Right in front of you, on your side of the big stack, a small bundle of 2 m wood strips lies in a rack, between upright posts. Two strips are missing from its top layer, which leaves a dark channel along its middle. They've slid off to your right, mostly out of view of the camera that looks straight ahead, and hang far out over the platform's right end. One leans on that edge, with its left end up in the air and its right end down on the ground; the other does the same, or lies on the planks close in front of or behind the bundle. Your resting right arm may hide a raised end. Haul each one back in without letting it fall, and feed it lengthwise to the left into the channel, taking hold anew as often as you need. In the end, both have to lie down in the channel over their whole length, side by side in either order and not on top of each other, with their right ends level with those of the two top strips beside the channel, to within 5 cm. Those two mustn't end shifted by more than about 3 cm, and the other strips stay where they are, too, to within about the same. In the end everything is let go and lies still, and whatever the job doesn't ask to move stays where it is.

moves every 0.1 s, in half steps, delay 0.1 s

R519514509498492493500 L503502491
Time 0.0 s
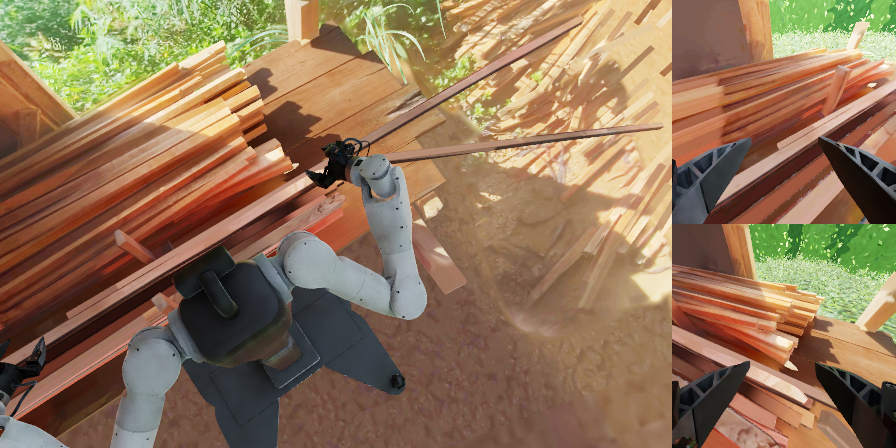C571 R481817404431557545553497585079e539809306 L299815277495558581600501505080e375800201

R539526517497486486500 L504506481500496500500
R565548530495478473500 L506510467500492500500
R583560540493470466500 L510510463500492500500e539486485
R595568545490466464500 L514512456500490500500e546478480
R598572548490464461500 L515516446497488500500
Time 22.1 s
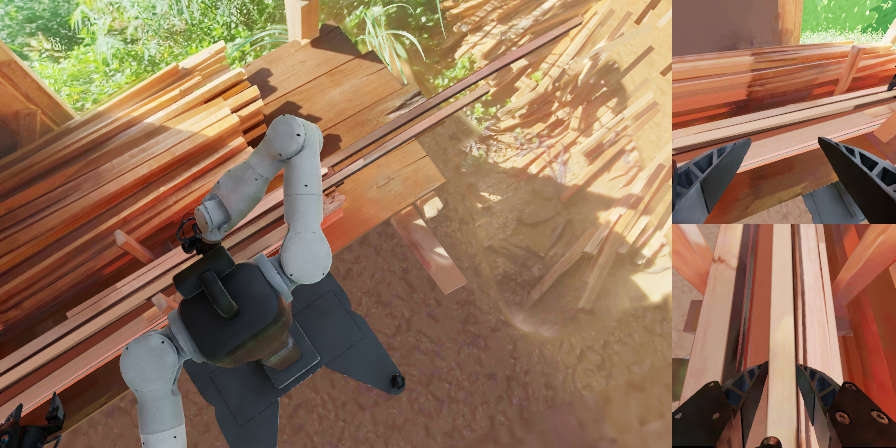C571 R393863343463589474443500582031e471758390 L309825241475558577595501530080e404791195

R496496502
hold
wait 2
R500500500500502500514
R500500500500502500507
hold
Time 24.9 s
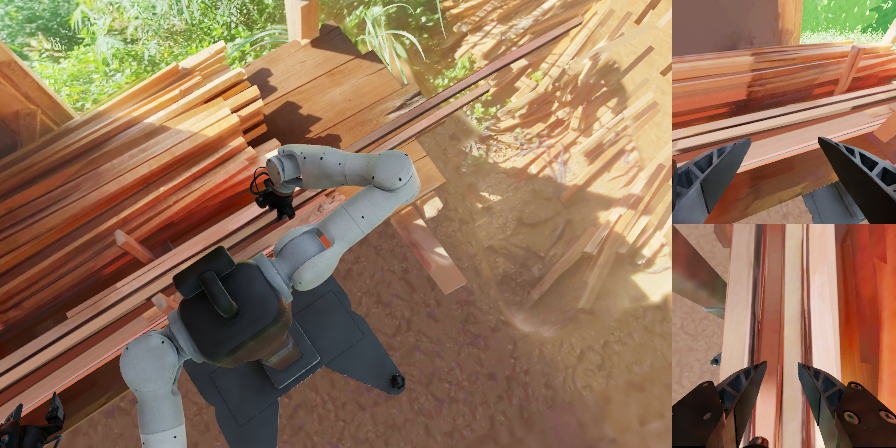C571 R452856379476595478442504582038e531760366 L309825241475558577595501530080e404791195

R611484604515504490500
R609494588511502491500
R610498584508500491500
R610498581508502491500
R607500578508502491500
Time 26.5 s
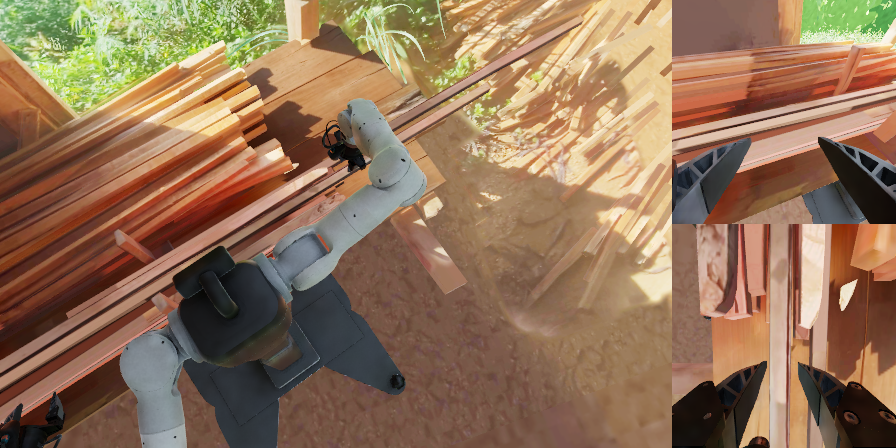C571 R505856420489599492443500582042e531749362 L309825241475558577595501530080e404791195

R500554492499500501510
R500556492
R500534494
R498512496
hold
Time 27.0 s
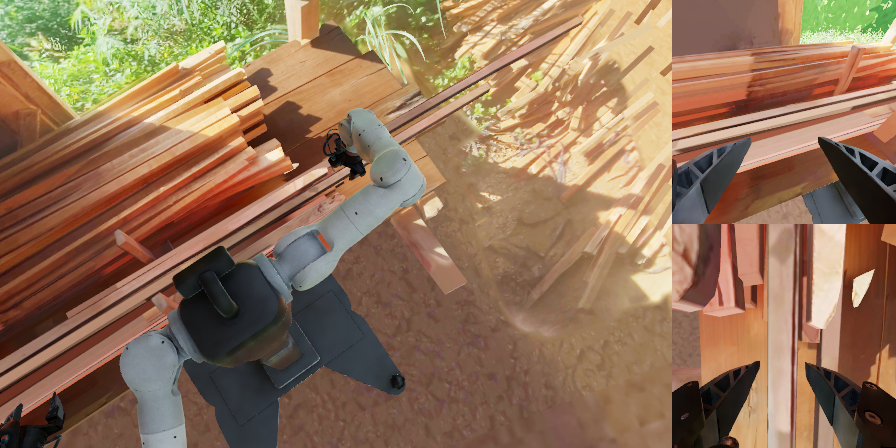C571 R505866419489599492443500582055e532755364 L309825241475558577595501530080e404791195

hold
R500500500500500500460
R500500500500500500460
R500500500500500500460
R500500500500500500469
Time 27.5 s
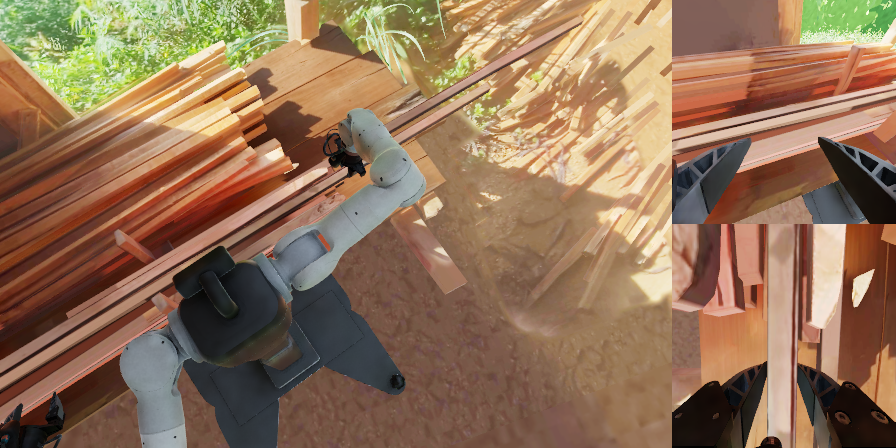C571 R505866419489599492443500582031e532755364 L309825241475558577595501530080e404791195

R500500500500500500469
R500500500500500500469
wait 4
R489480495499498501490
R476460488497498503490
R447456475499496504490
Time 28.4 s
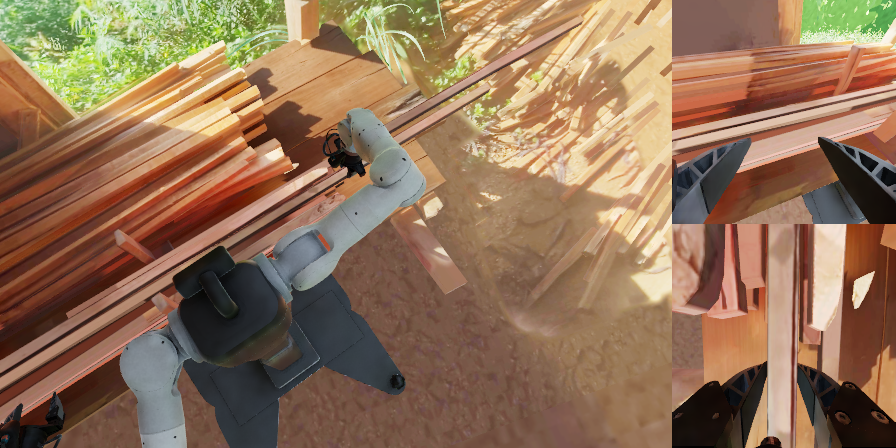C571 R504864418488599490443501582031e531753363 L309825241475558577595501530080e404791195

R428462466500496506490
R411476452500496506490
R406488445
R402494438
R405496438497496503490
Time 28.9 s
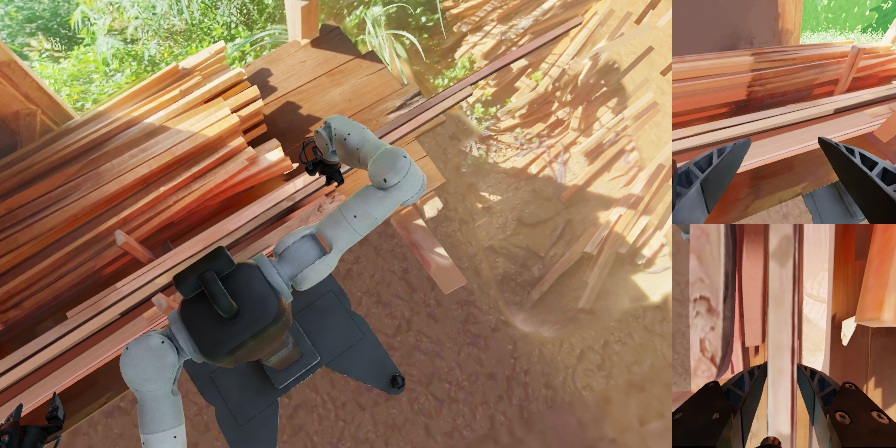C571 R485859407487599490442500582031e530749362 L309825241475558577595501530080e404791195

R404500435496496504490
R404506430495496506490
R403506428496496507490
R404506427496498507490e502562524
R403506425495498506490e505600524
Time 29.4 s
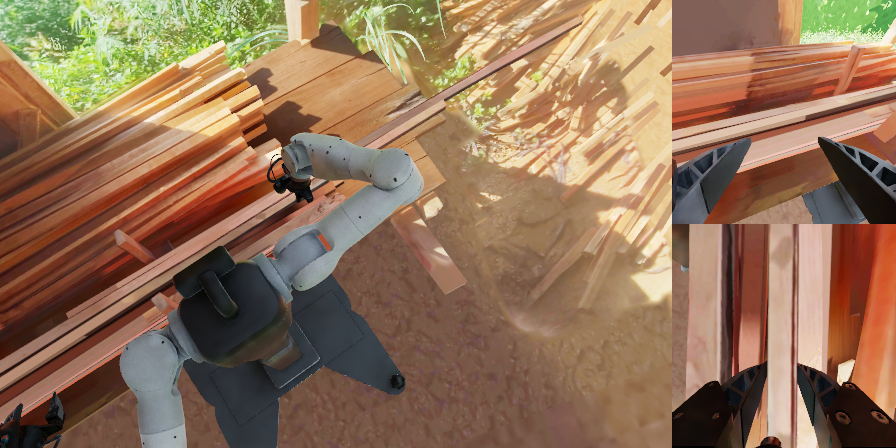C571 R462859393484598490442499582031e530756365 L309825241475558577595501530080e404791195

R407508424492496506490
R411516411489498506490
R422524402487498499490e406444571
R426524403489492495490
R425516419494492495490
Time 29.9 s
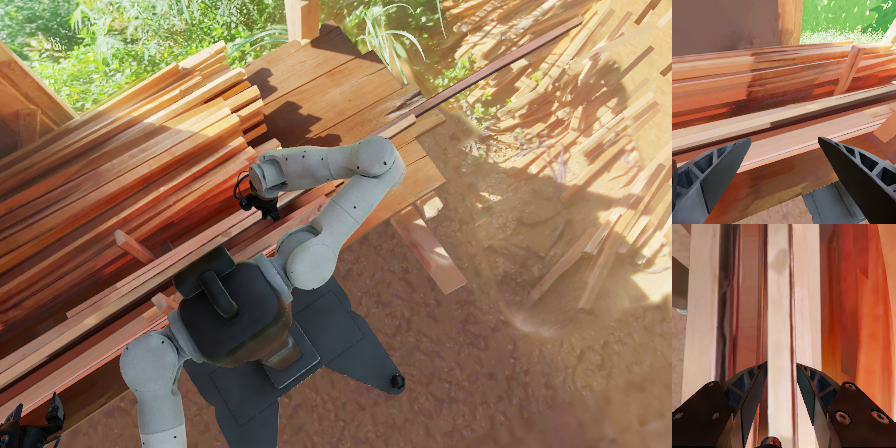C571 R436858377477597488444497583031e519760377 L309825241475558577595501530080e404791195

R418510424496494499490
R420510422494494500490e400506546
R418508424494494500490
R417506425494494500490
R413506427496494502490
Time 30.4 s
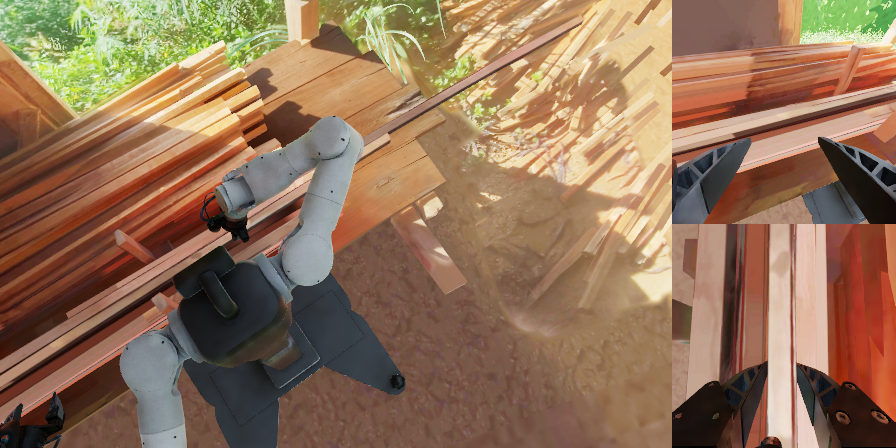C571 R414859360477596484443499582031e494758388 L309825241475558577595501530080e404791195

R411504428497496503490
R411504428497496503490e377494500
R410504427496496502490e375486487
R406498434500494503490
R404496432499494504490
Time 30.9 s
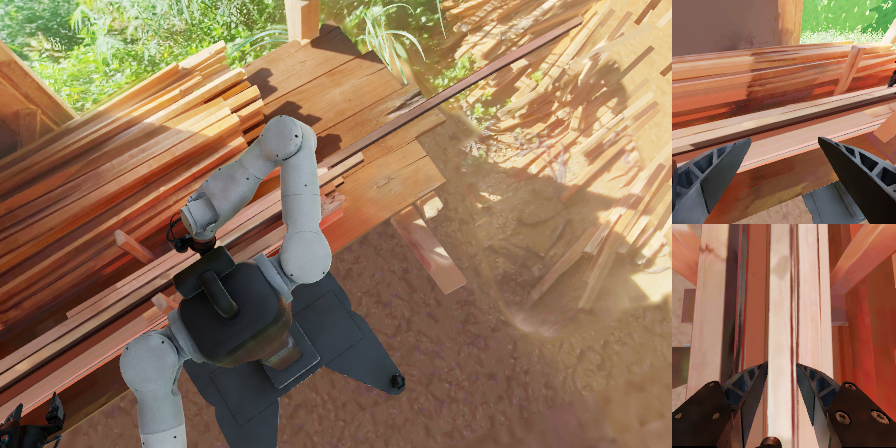C571 R391860344475595482443500582031e466759389 L309825241475558577595501530080e404791195

R413500432496496504490
R416500435496498504490e402486458
R439506451e419474457
R455508475504498504490
R480506487
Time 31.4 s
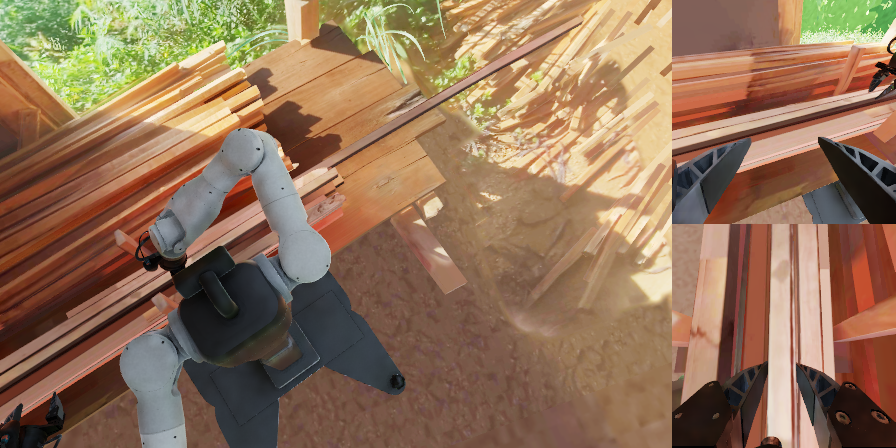C571 R373861331473594480443501582031e445759383 L309825241475558577595501530080e404791195

R491500492e487490491
R496496496e493488493
R494494500
R496496499
R496496499
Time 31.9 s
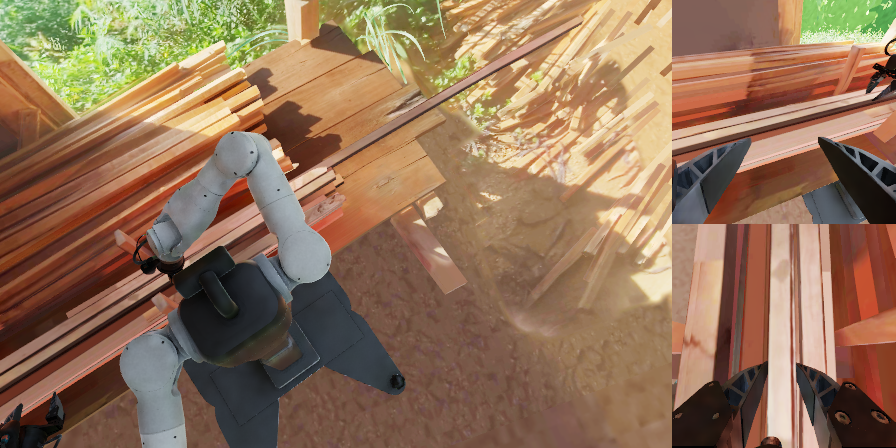C571 R371862330473594480443500582031e442759381 L309825241475558577595501530080e404791195

R496496499
R496496499
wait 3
R500500500500500500514
R500500500500500500508
R500500500500500500505
R506506503
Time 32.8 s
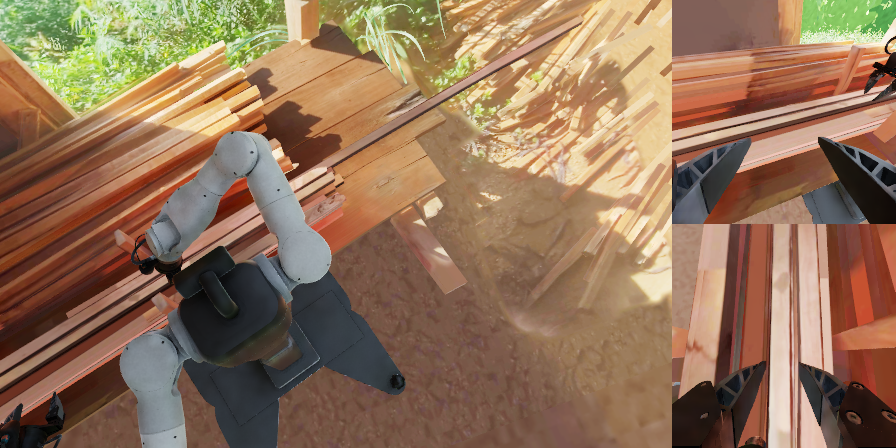C571 R370861329471594480442500582039e442758381 L309825241475558577595501530080e404791195

R506506503
R504504501
hold
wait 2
R509476505
R517452511
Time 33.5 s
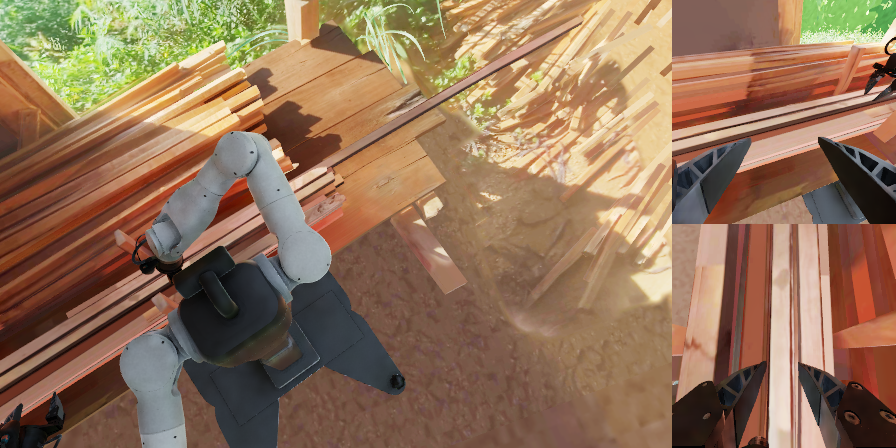C571 R371861330472594480442500582038e443757381 L309825241475558577595501530080e404791195

R537440537
R560444559503500500500e581436513
R582466582504502498500e600446516
R591486593504502498500
R599496596503504497500
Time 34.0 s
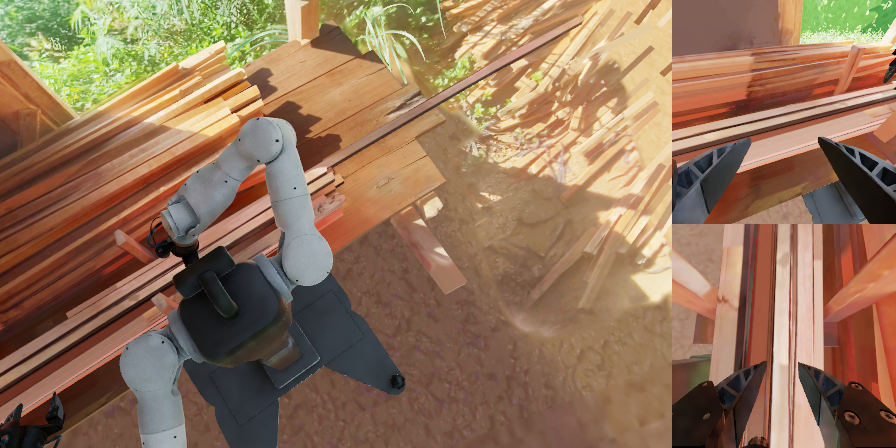C571 R387852342475595481441501581038e460747384 L309825241475558577595501530080e404791195

R598496594504504498500
R597496593504504498500
R597496593
R595494592503504500500e625510483
R595494592504504498500e621516476
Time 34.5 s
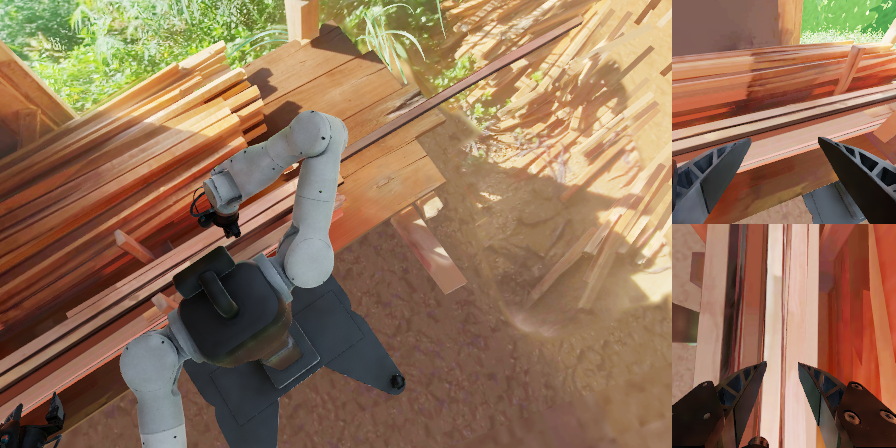C571 R414853365479596484441501581038e489744384 L309825241475558577595501530080e404791195

R594496590503506500500
R592496595503506500500
R592494597504504501500
R591494599506504500500
R590492597506504500500
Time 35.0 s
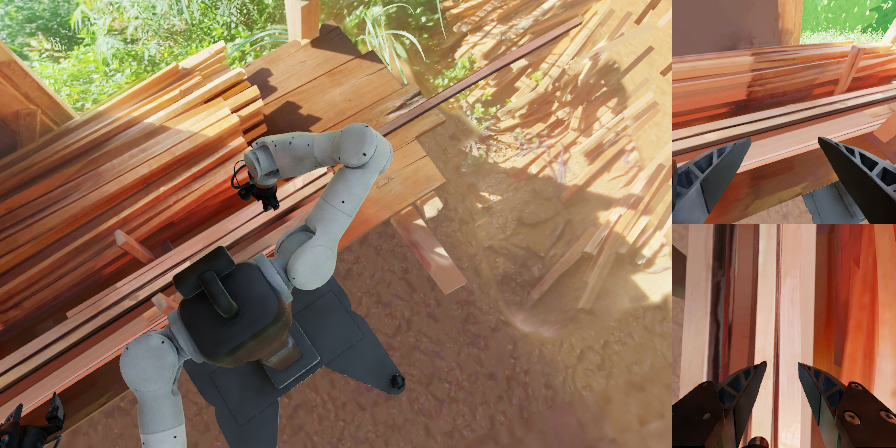C571 R442855388484598485441502581038e514748377 L309825241475558577595501530080e404791195

R591492596507504501500e567538464
R592490597507504501500e558540467
R588490596506504503500
R591488599506502500500
R595488597506502497500
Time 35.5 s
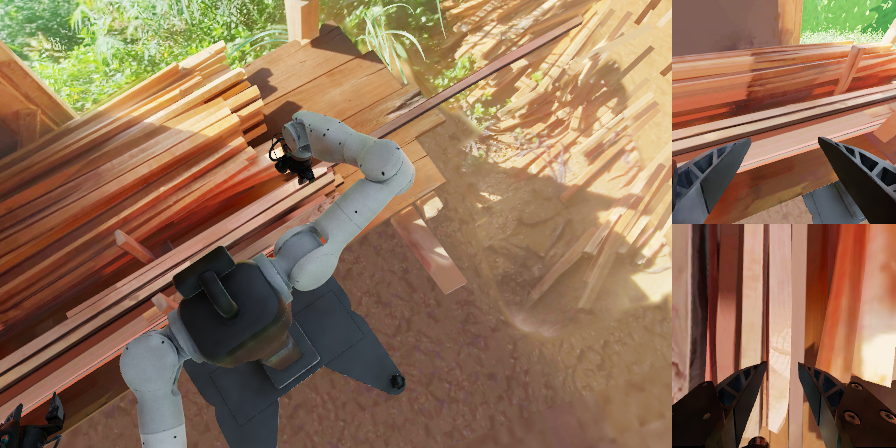C571 R468855411486598489442501581038e526755370 L309825241475558577595501530080e404791195

R599502596506504497500
R601516591504504496500e505536510
R599548579e492544523
R596576568500502497500
R597596552497502492500
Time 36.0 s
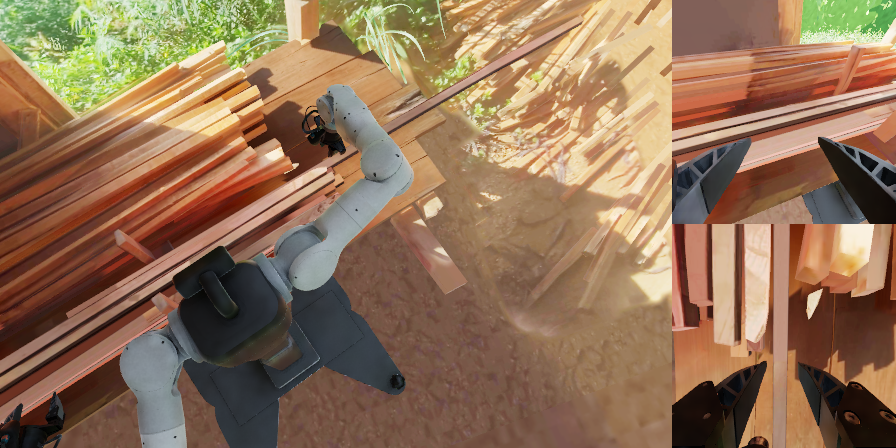C571 R491858436486599495442496581038e525760372 L309825241475558577595501530080e404791195

R591598546497502489500
R573580533497500489500
R560564518495500490500
R529536508
R514516497
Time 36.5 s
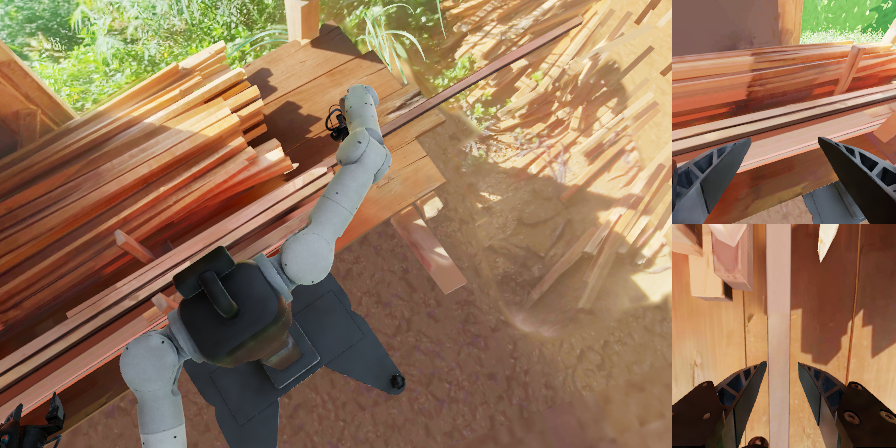C571 R507875447490599495443499582038e513768383 L309825241475558577595501530080e404791195

hold
hold
hold
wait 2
R496520502500500500518
R496542502500500500518
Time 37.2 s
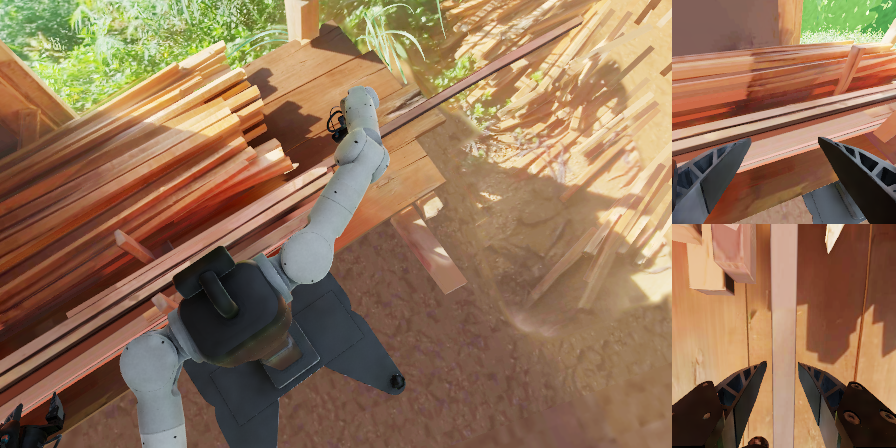C571 R508877447491599494443499582042e511769384 L309825241475558577595501530080e404791195

R501556493499500499509
R505558491
R505536491
R505516491
R501504499
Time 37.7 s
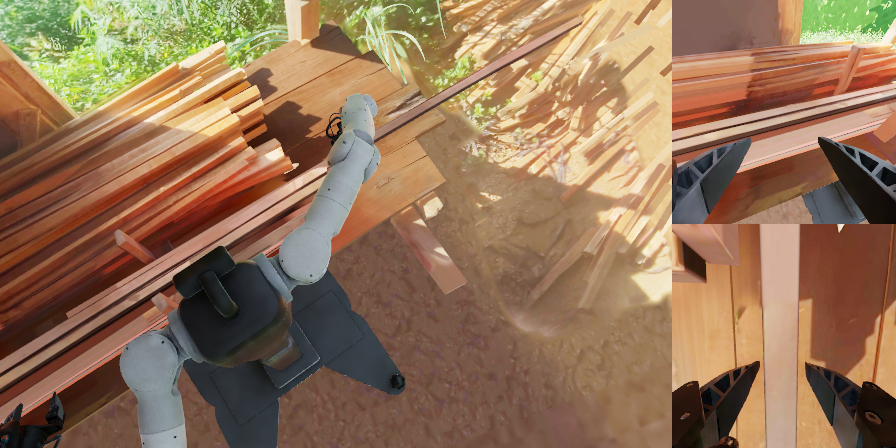C571 R508886447491599494443499582055e507775386 L309825241475558577595501530080e404791195

hold
hold
hold
hold
R499500499500500500460
R500500500500500500460
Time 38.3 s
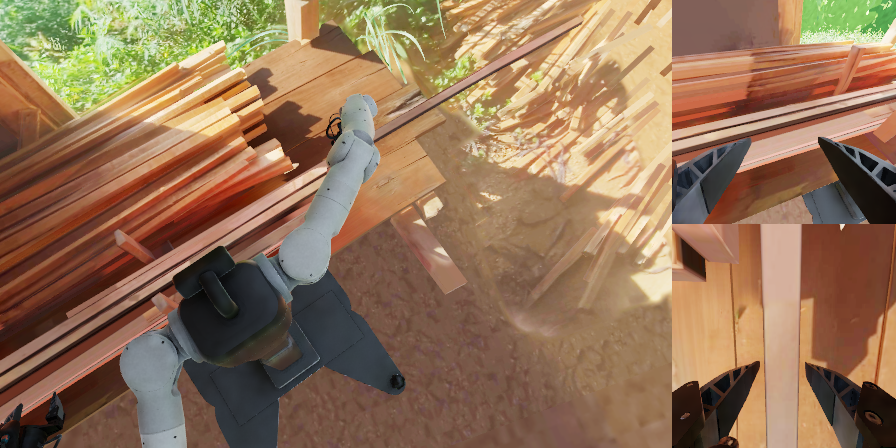C571 R508887447491599494443500582048e507776386 L309825241475558577595501530080e404791195

R500500500500500500460
R501498499500500500469
R500498500500500500469
R500500500500500500469
hold
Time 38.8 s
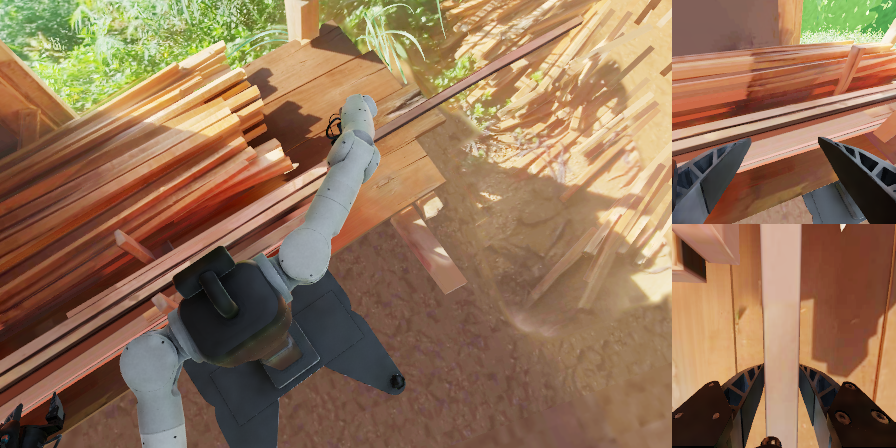C571 R508887447491599494443500582031e507775386 L309825241475558577595501530080e404791195

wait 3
R500492503
R500486503
R499478504499500501490
R499472507
R499466507500500506490
R497464506
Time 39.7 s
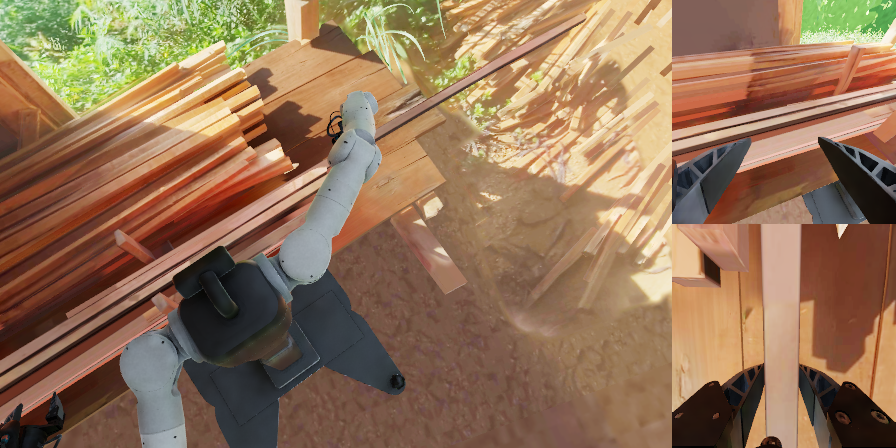C571 R508883446491599492443501582031e508774386 L309825241475558577595501530080e404791195

R499460504499500504490e501476499
R497456506497500506490e499476499
R493448513
R493444516502500507490
R493442504500500508490
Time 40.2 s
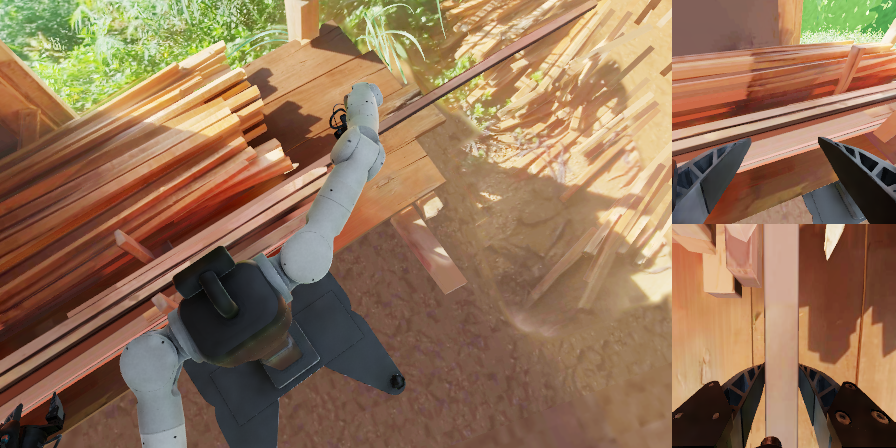C571 R509873446488599489443502582031e510769384 L309825241475558577595501530080e404791195

R490442499500500506490
R480446481
R468452467503498506490
R462460453502496507490
R460464449503498508490
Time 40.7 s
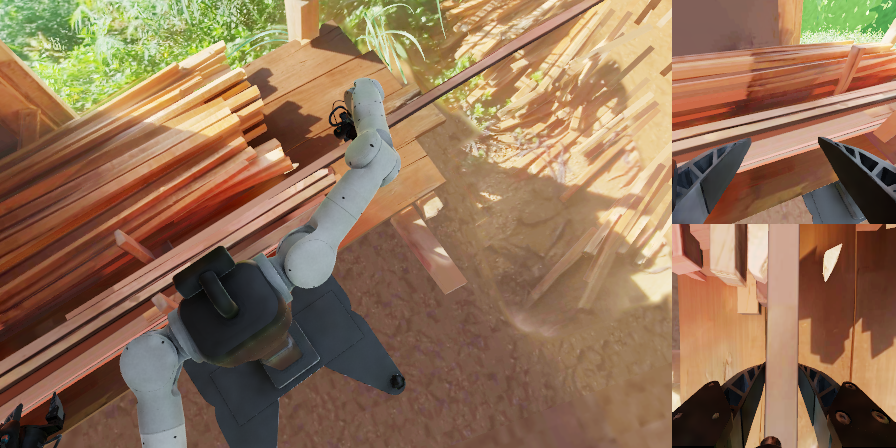C571 R508863439487598488443503582031e519762378 L309825241475558577595501530080e404791195

R466470446503498508490e571514435
R466478463500496508490e544510459
R460478452499494507490
R471478432
R481468427501498501490
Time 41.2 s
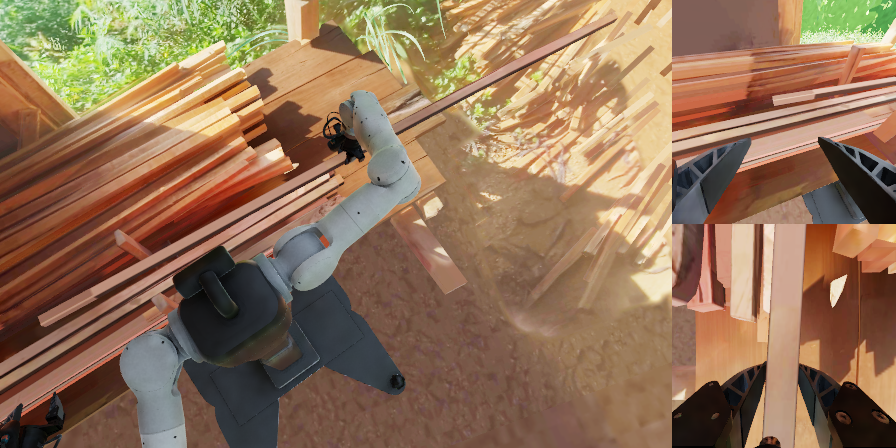C571 R503860425484598487443502582031e530758366 L309825241475558577595501530080e404791195

R475456439506498503490
R481460433
R467462430501498501490
R457462432
R434464439502500504490
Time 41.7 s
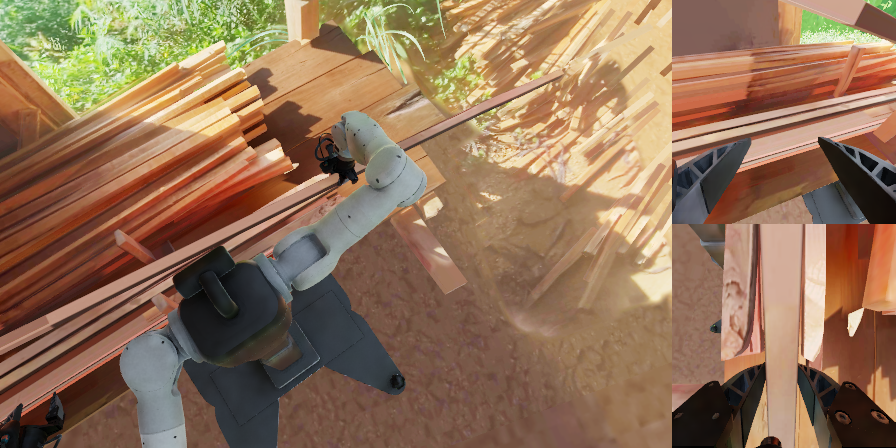C571 R496853405483598486443501582031e528740358 L309825241475558577595501530080e404791195

R423466442500500506490
R500500500500500500490
R500500500500500500490
R510502507503506494490
R484494493
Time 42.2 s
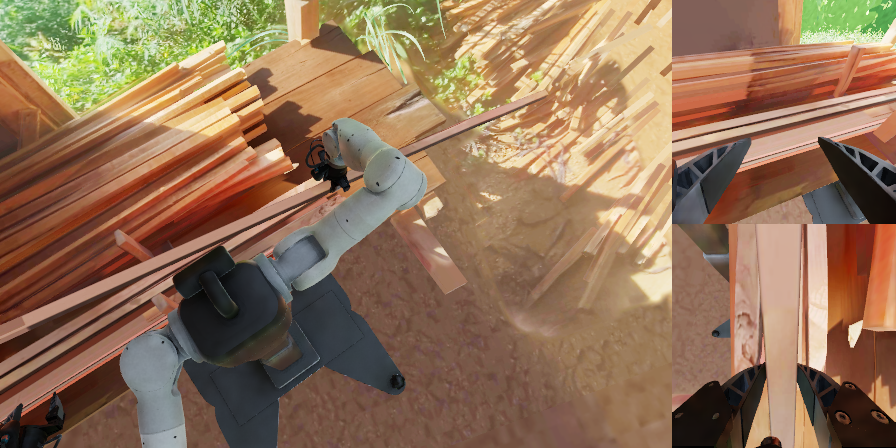C571 R490851399483598487445502583031e527736354 L309825241475558577595501530080e404791195

R497496503
R497496503
R497496503
R497496503
hold
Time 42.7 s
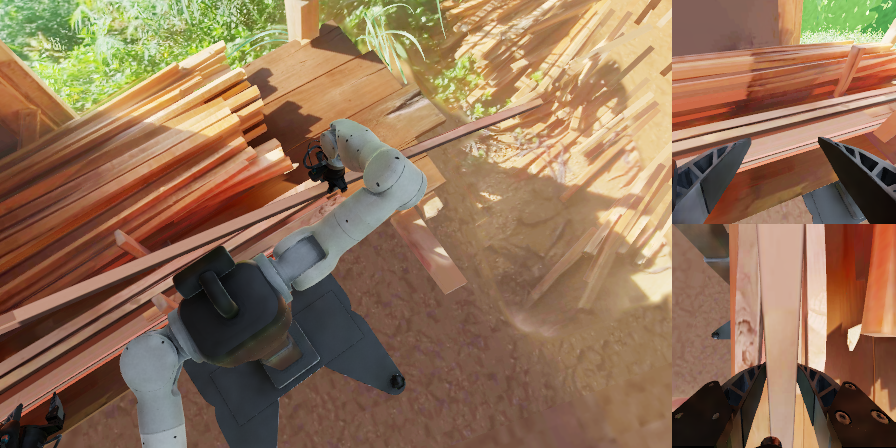C571 R489850398482598487445501583031e527735354 L309825241475558577595501530080e404791195

hold
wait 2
R519508506
R534518513503498500490
R546524518
R549524518
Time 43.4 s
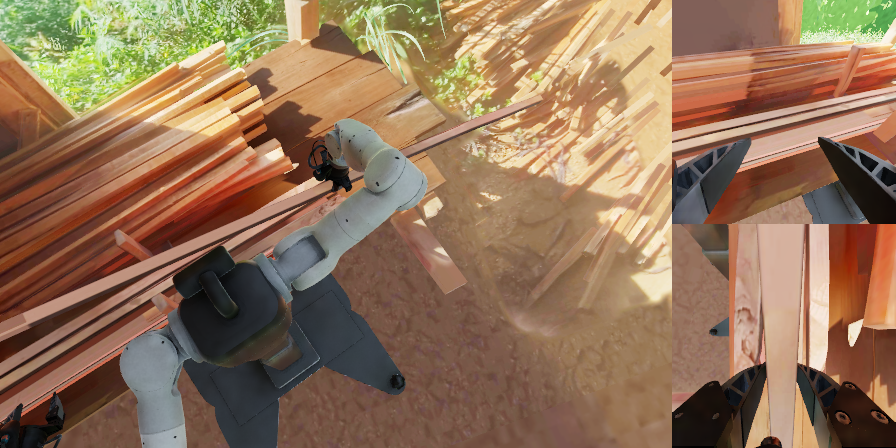C571 R493852401482598488443500582031e528736354 L309825241475558577595501530080e404791195

R549526518501502499490
R552528518
R540526513500500497490
R530526509501500496490
R519528506
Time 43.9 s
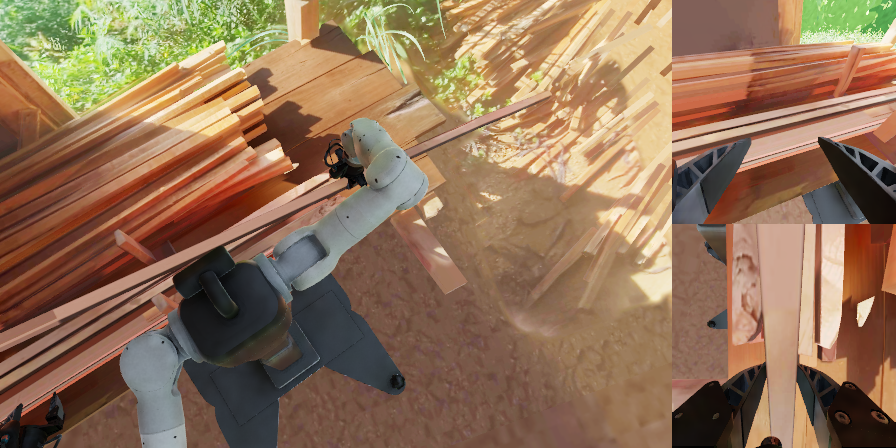C571 R505858405484598490443499582031e529739356 L309825241475558577595501530080e404791195

R514528505
R506524505
R500522503
R496518504499502499490
R492518506
